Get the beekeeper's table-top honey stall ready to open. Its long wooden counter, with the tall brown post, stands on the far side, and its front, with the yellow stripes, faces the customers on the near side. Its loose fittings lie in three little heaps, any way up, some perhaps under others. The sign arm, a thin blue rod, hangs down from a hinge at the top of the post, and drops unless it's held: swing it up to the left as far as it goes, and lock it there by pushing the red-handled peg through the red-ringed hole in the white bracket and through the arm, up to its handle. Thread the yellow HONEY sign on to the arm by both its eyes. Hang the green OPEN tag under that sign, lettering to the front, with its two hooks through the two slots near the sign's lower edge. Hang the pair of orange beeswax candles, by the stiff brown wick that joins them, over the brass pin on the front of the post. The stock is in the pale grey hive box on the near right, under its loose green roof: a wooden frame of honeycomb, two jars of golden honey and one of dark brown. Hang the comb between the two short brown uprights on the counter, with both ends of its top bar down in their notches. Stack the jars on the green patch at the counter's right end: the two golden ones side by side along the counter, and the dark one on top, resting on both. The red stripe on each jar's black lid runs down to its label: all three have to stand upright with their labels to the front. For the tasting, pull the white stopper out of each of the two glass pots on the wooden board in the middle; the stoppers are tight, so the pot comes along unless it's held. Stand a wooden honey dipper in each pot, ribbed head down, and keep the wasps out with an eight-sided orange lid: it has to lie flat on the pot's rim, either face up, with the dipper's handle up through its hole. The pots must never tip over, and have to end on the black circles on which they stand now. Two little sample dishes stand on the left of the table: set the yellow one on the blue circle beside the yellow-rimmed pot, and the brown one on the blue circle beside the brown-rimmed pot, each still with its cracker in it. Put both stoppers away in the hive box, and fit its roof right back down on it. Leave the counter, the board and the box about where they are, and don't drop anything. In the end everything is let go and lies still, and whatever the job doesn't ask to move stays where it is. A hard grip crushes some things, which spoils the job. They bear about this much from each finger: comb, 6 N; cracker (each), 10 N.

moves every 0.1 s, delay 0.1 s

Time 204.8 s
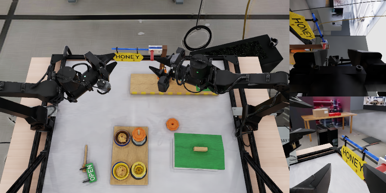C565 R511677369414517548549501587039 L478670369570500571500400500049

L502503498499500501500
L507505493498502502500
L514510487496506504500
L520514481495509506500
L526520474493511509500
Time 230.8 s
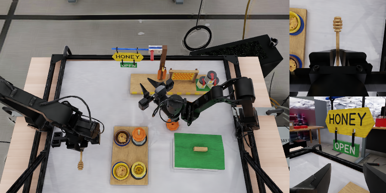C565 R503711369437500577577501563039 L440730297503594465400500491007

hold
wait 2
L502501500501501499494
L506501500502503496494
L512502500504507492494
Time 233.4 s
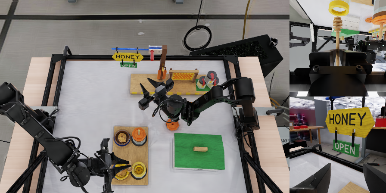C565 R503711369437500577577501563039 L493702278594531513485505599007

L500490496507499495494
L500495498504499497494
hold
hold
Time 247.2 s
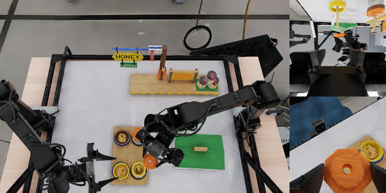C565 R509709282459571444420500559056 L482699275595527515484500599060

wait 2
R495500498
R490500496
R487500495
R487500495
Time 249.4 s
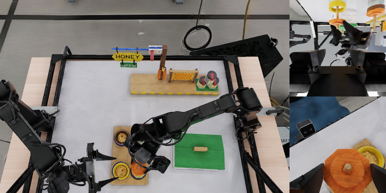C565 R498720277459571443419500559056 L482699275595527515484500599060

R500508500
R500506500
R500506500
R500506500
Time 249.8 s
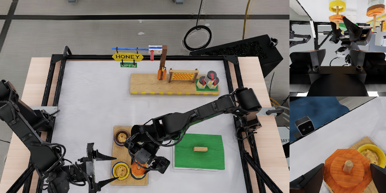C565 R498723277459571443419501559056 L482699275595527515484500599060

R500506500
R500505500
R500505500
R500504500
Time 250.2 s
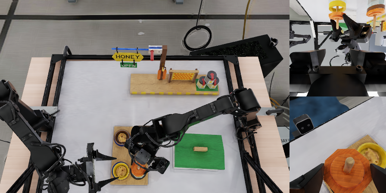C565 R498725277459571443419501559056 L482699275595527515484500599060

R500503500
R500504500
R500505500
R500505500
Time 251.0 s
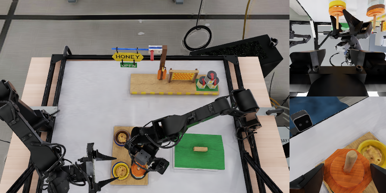C565 R498728277459571443419501559056 L482699275595527515484500599060

R500504500
R500503500
hold
hold
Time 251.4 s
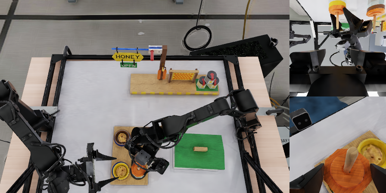C565 R498729277459571443419501559056 L482699275595527515484500599060

hold
R500500500500500500514
R500500500500500500513
R500500500500500500510
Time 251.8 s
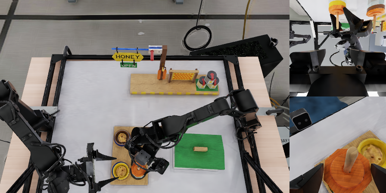C565 R498729277459571443419501559066 L482699275595527515484500599060

hold
hold
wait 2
R501482500
R501466500
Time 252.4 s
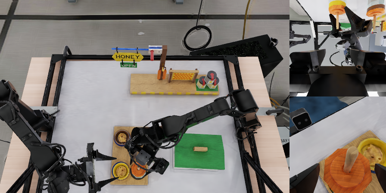C565 R498725277459571443419501559067 L482699275595527515484500599060

R502457501
R503459502
R508465510
R513469517
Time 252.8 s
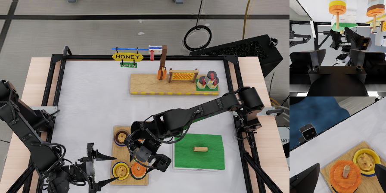C565 R499711278459571443420501559067 L482699275595527515484500599060

R516473523
R519473524
R520475526
R520475526
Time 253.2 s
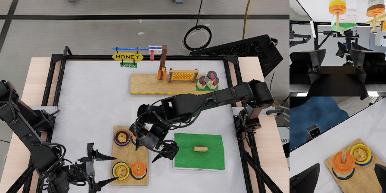C565 R506700288458571443420501560067 L482699275595527515484500599060

R512485515
R504493505
R501499499
hold
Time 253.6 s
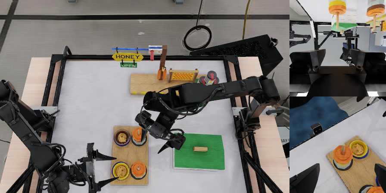C565 R509696292458571443419500559067 L482699275595527515484500599060

hold
hold
hold
hold
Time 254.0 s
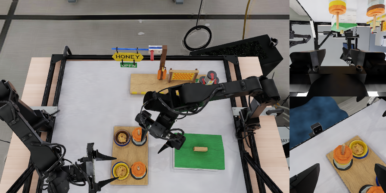C565 R509696292458571443419500559067 L482699275595527515484500599060

hold
hold
hold
hold
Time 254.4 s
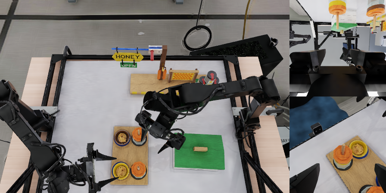C565 R509696292458571443419500559067 L482699275595527515484500599060

hold
hold
hold
hold
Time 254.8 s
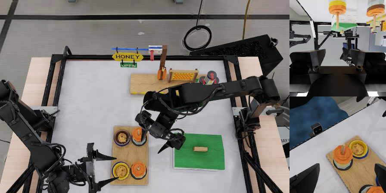C565 R509696292458571443419500559067 L482699275595527515484500599060

done
